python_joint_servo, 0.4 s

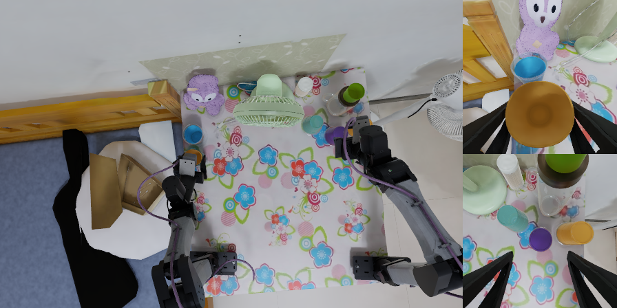R joints 19 108 84 -35 4 8, 452 -166 140, 50 9 -86, 17 -98 -1, 78. L joints 17 93 30 30 22 13, 390 367 88, 85 -13 -51, -14 -99 2, 68. Camera 329 162 1057, 7 7 -99, 1 -100 -7
right.servo_j([0.336, 1.890, 1.469, -0.615, 0.077, 0.140])
right.gripper.move(0.078)
left.servo_j([0.303, 1.627, 0.517, 0.519, 0.382, 0.227])
left.gripper.move(0.068)

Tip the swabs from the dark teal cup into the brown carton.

right.gripper.move(0.077)
left.servo_j([0.303, 1.629, 0.517, 0.522, 0.379, 0.232])
